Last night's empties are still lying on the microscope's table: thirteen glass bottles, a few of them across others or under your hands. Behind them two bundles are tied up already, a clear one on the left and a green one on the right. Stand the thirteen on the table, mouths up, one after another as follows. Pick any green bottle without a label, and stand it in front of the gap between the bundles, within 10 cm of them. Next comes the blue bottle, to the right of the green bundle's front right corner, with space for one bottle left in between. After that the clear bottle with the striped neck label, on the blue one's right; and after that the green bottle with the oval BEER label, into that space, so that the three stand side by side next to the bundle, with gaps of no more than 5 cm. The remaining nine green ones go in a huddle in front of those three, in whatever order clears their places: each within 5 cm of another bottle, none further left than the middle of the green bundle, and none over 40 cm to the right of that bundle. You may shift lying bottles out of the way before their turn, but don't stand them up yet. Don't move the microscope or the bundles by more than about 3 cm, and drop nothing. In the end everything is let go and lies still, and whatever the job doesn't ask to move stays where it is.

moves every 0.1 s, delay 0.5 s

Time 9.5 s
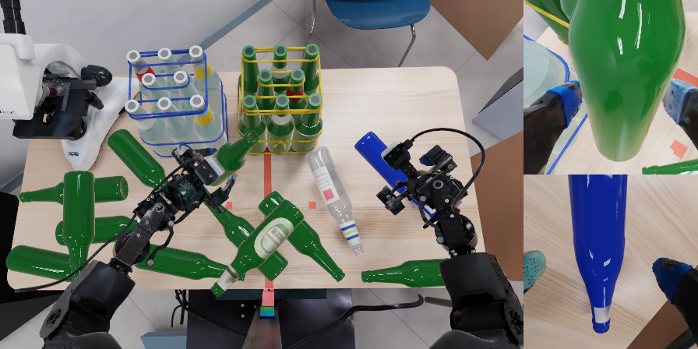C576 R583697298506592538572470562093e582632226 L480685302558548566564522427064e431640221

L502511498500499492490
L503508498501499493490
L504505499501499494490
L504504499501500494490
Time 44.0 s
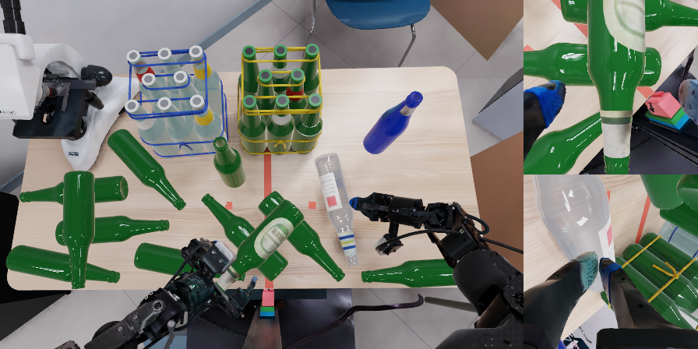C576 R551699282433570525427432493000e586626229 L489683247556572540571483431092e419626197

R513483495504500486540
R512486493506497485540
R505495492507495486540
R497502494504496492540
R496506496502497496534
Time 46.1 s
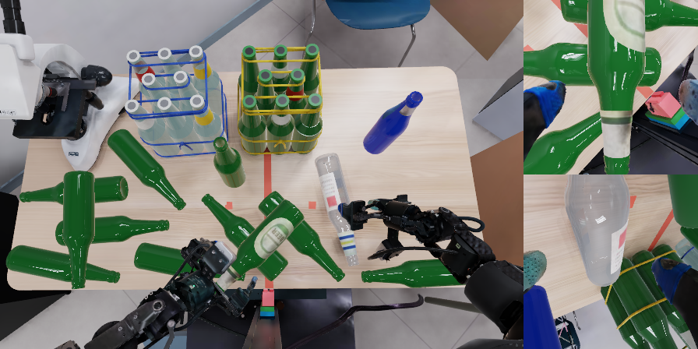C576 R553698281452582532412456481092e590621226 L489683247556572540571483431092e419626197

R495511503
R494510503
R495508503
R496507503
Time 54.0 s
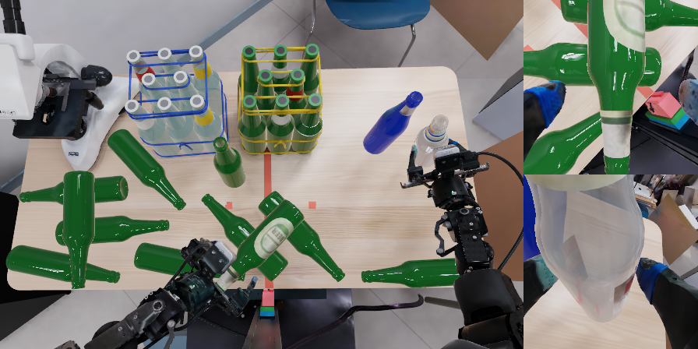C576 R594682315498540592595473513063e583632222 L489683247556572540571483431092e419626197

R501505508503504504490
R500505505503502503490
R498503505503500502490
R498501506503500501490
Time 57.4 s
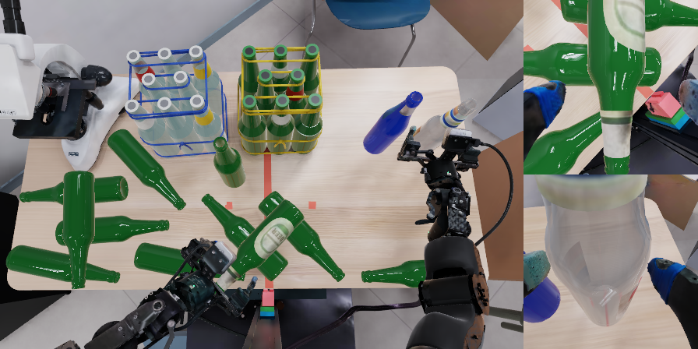C576 R598688322512541590599500487085e574636232 L490685248556572541571484432092e420629198

R488495479502492492500 L504508503
R484493477505489489500 L500502500
R483496472504488486500
R480499472504488486500
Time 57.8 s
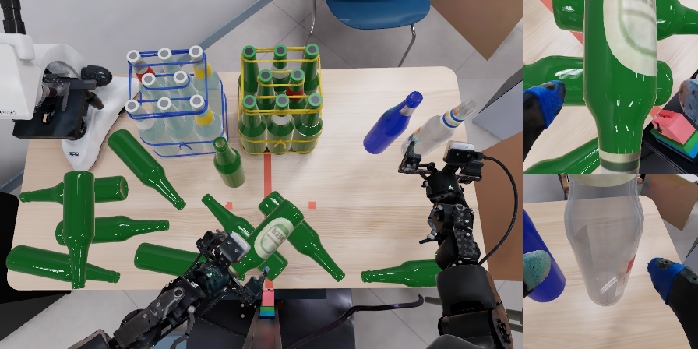C576 R596684312511539592599496490085e580636220 L497694253556572541571483432092e427637199

R479497474504488487500
R478499473503488487500
R477498473503488487500
R477499473503488487500
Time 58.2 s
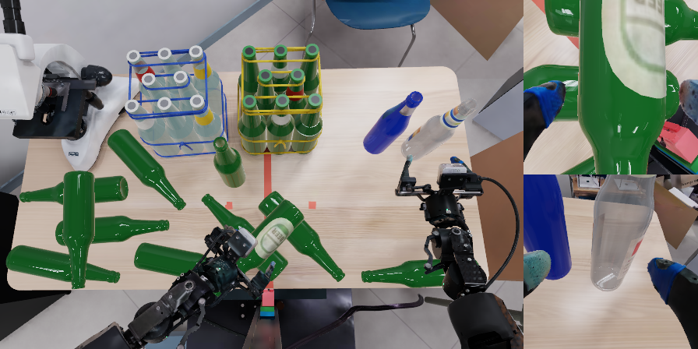C576 R591682303504532595598482502085e585633210 L498696254556572541571483432092e430641200

R477499473503487487500
R478499473503487487500
R478498473504487487500e502492488
R477498472504487487500e501492488
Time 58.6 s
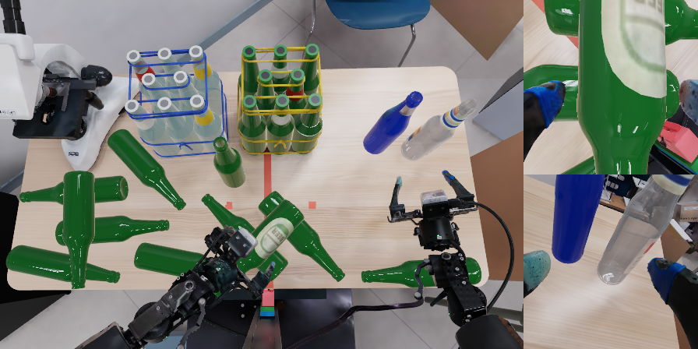C576 R584680292494525597591462516085e587629204 L498696254556572541571483432092e430641200

R480497473504489488500
R479497474504488488500
R479496473504487487500
R478497471503487488500
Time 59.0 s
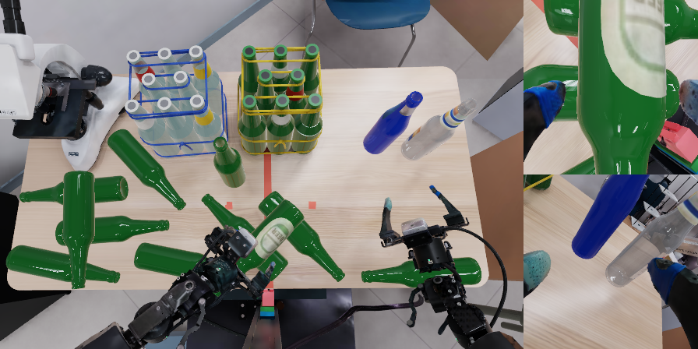C576 R575680282480522595577443529085e589624200 L498696254556572541571483432092e430641200

R486499482501493494500e497497488
R488499485501494495500e495500485
R490497485504494493500
R489498484503493492500
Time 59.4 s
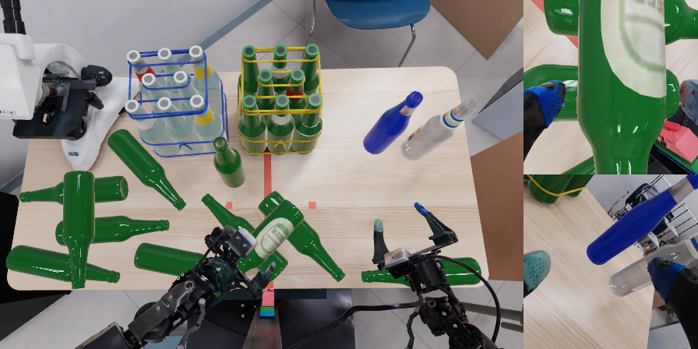C576 R567678271469520593559428536085e590621196 L498696254556572541571483432092e430641200

R493499491501496496500
R494499492501497497500e494501487
R493499491501496496500e492502484
R496498492501498497500
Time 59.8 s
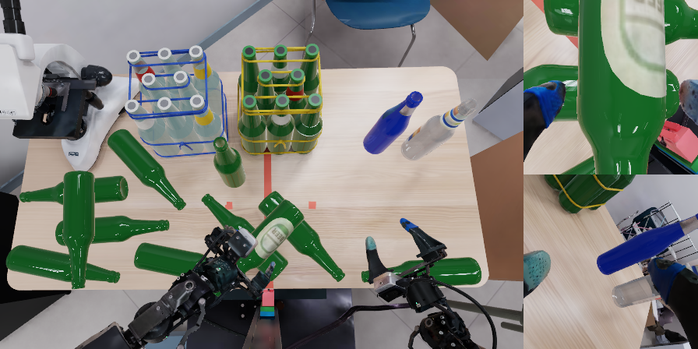C576 R562677264459521589546421540085e590619193 L498696254556572541571483432092e430641200

R497498494501498497500
R496498494501497497500
R496498494502497497500e491503487
R496498495502497497500e488504483
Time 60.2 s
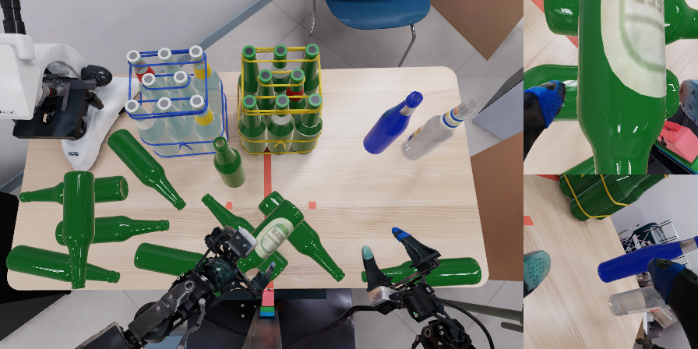C576 R558677259454521586538417541085e589618190 L498696254556572541571483432092e430641200

R498498496
R499498498
hold
hold
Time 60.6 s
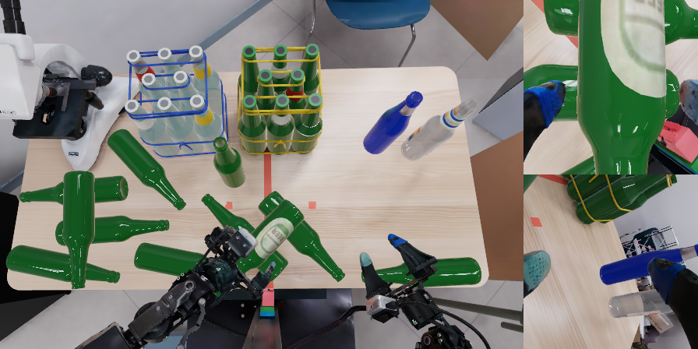C576 R557677257451522584532414541085e588618187 L498696254556572541571483432092e430641200

hold
L500500500500500500460
L500500500500500500460
L500500500500500500460
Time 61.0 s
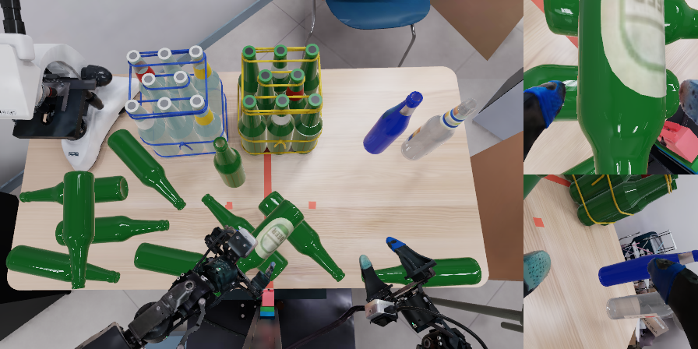C576 R556677256451522585531414540085e586619184 L498696254556572541571483432092e430641200

L500500500499500500460
L500500500499500500460
L500500500500500500460
L501486499497499499490
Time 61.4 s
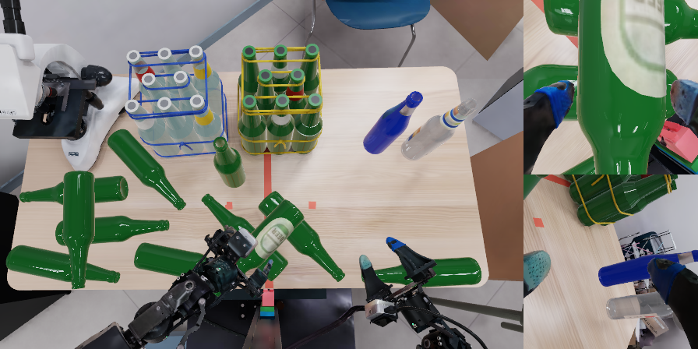C576 R556676256451522585531414540085e586619184 L498696254556572541571484432066e430641200

L501471498494498498490
L511469504490497495490
L522472514488494491490
L522480517492494492490
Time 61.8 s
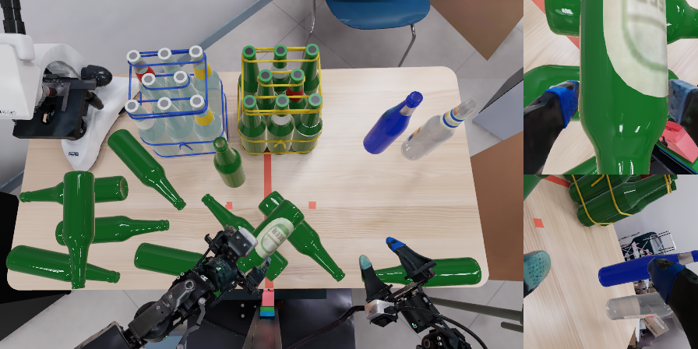C576 R556676256451522585531414540085e586619184 L498696255556573541571484432066e429641201

L517486514497497494490
L511492510497498496490
L510492509497498496490
L510491509498497496490
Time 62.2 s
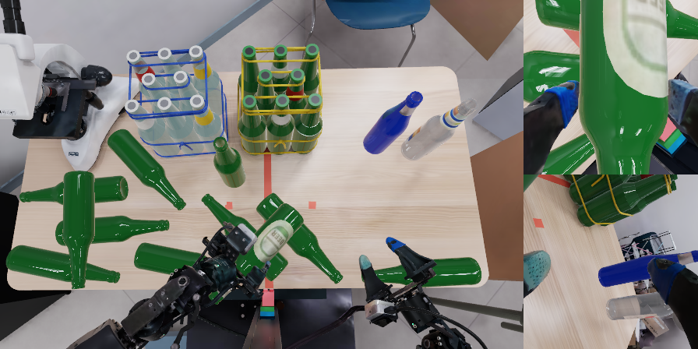C576 R556676256451522585531414540085e586619184 L500690253556578528574469440066e430641203

L511491509498497496490
L511492508498498496490
L508492508500499496490
L505493506501499497490
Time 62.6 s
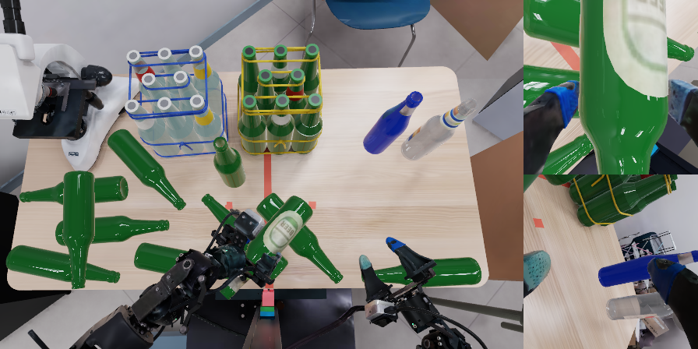C576 R556676256451522585531414540085e586619184 L504687255558578523574461445066e434645207

L504494505
L505493504502499498490
L505493504502499498490
L505493504502500497490
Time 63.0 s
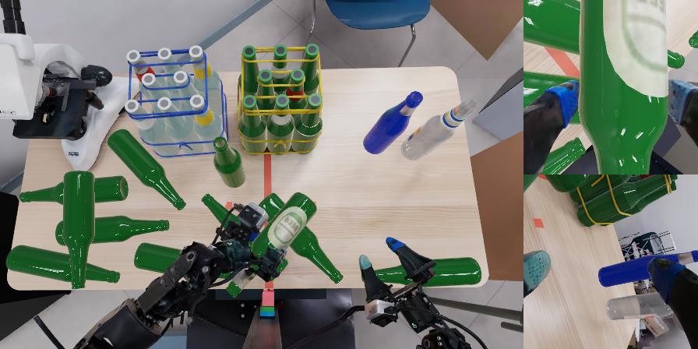C576 R556676256451522585531414540085e586619184 L506687257559578521574457448066e436646208

L504494503502500498490
L502496502
L501498502
hold
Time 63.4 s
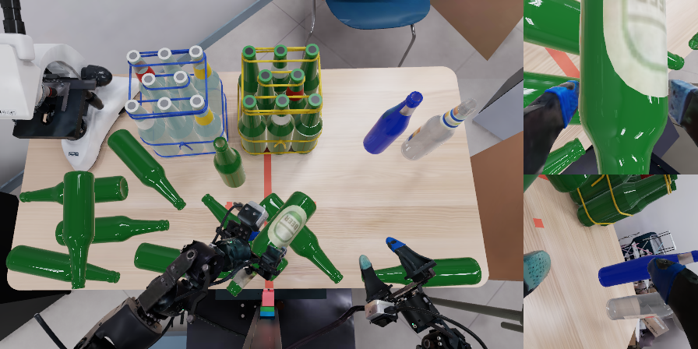C576 R556676256451522585531414540085e586619184 L506686257559578521575457449066e437646209

hold
hold
hold
R500500500500500499508 L511498505493498497490
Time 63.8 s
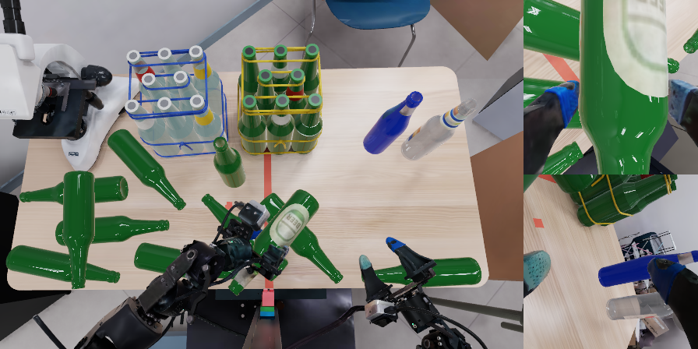C576 R556676256451522585531414540085e586619184 L507685258561576522574457448066e437647209

R500500500500500499508 L522496510485496495490
L528493514483495494490
Re489507489 L527493514483494494490
Re486508487 L526493512482495494490
L527493512481496494490
L527493512481495495490
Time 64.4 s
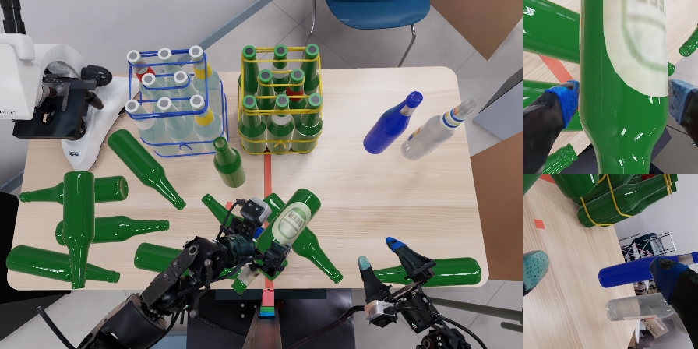C576 R556676255451522584531414540092e585619183 L512684259563576516573449455066e441648213

L528492512481495495490
R493504512e489515498 L524492508484497496490
R487507526499499501500e487524504 L520493506486497496490
R486505536 L518494505486497496490
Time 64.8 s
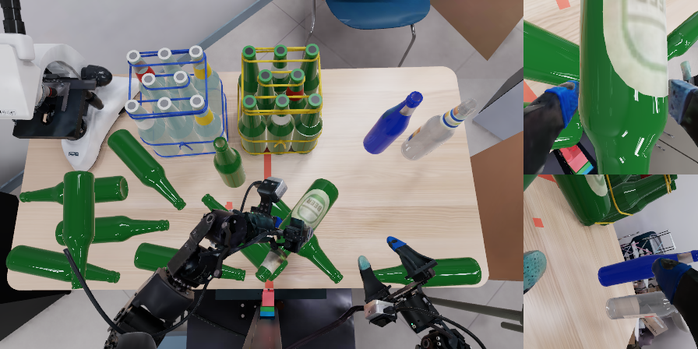C576 R556676256452522585531414540092e583621181 L522681265569572504571434476066e452651222

R492503523 L512496501491499498490e506494512
R488505519 L505497498496501499490e498496508
R485509524 L499500497
R483506529501500500500 L498502497
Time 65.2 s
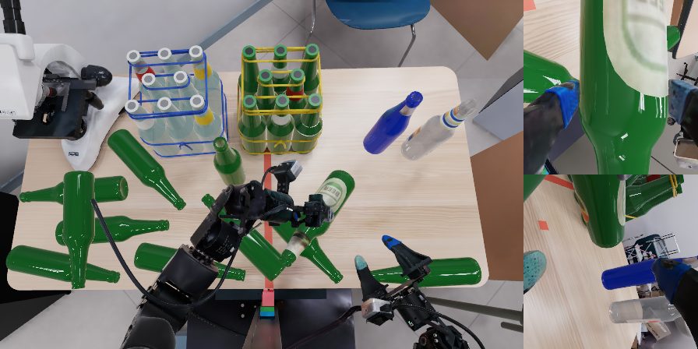C576 R553678260450523584531414542092e581623182 L532678271573568495568426496066e462650230

R488505522 L499501497
R490506517 L499500497
R492506515 L499500497
R492505514
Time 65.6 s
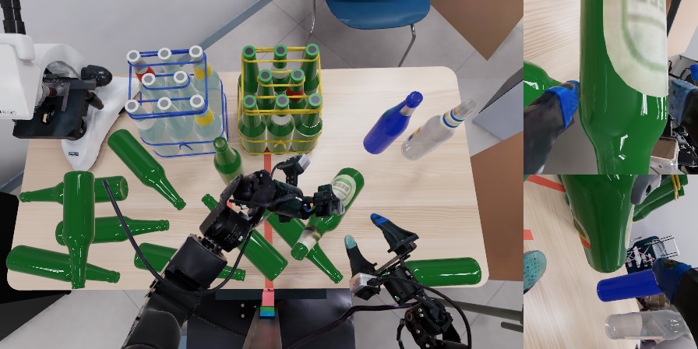C576 R548679270450522584531414541092e579631186 L535677272575566491566425502066e464648234

R494504511
R494504509
R495504507
R495504507
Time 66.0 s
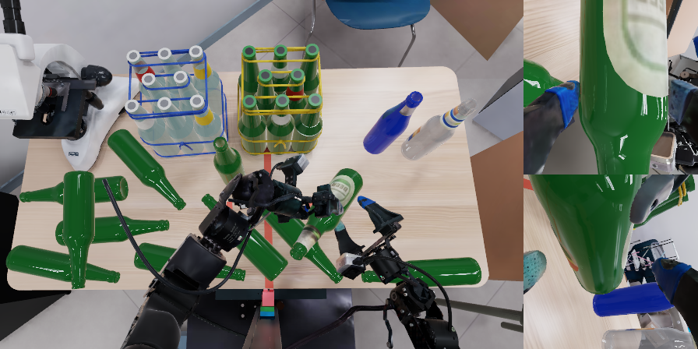C576 R543681277450521584530413540092e577636191 L535677271575566491566425502066e464648234

R496504507
R495503507
R496503505
R497503503
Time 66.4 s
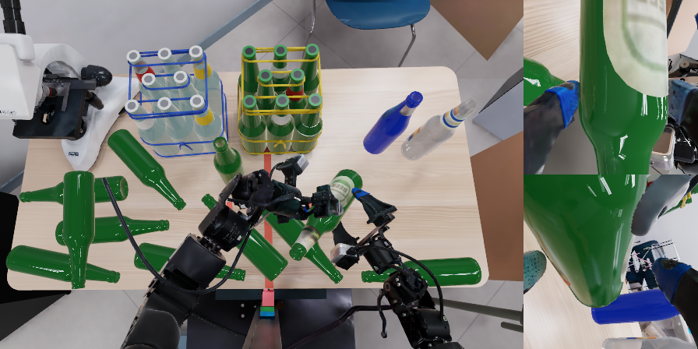C576 R542681281450521584530413540092e575639194 L535677271575566490566425502066e464648234

R499503501
R499502500
R498502500
R498502500
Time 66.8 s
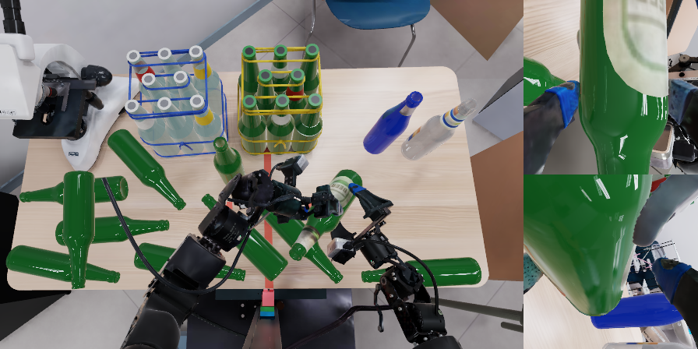C576 R540682283450521584530413539092e574640195 L535677271575566490566425502066e464648234

hold
hold
hold
hold
